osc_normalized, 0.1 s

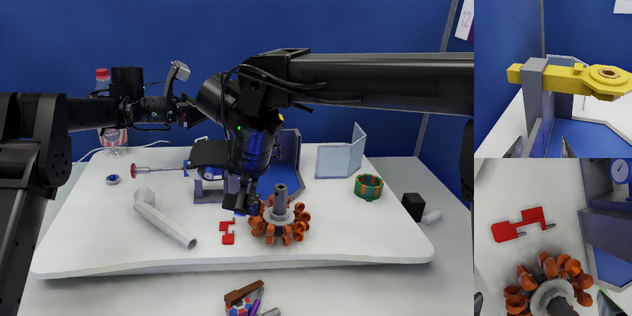R 324 -22 106, 40 6 -91, 89 -27 37, 78. L 564 33 166, 20 -98 -8, -98 -20 1, 28. Camera -209 29 465, 88 -6 -48, -7 -100 0

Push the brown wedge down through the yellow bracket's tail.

[-0.050, 0.020, -0.021, -0.037, 0.032, 0.094, -0.81, 0.000, 0.000, 0.000, 0.000, 0.000, 0.000, 0.35]
